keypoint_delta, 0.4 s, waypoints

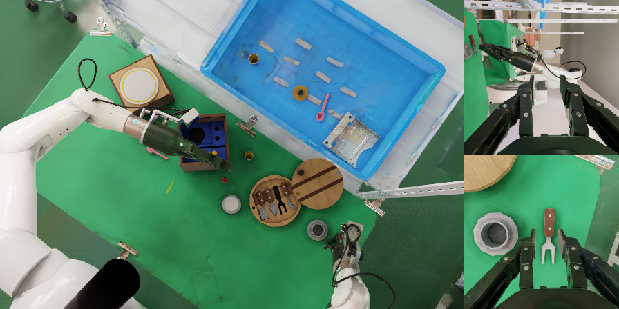R 352 1481 -31, 19 92 34, 95 -8 -30, 30. L -12 1210 165, 92 1 -40, 1 -100 -1, 34. Camera 1539, 0 99 16, 100 0 0

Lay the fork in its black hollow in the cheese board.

R505504495500499503507498497 L500500500500496500500505500
